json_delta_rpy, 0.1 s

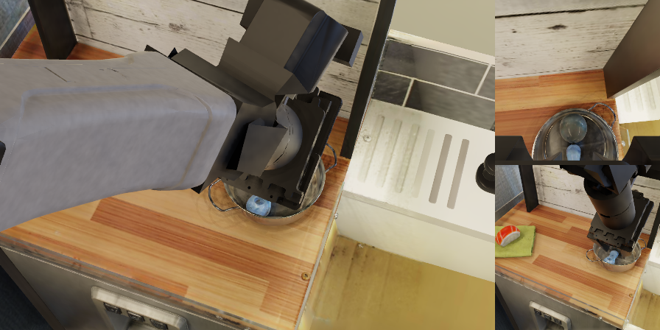R 315 -94 30, 53 -7 -84, -12 -99 1, 36. Camera 15 -171 596, 48 16 -86, 32 -95 0

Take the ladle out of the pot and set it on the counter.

{"arm": {"position": {"x": 0.0, "y": -0.8, "z": 0.9}}}
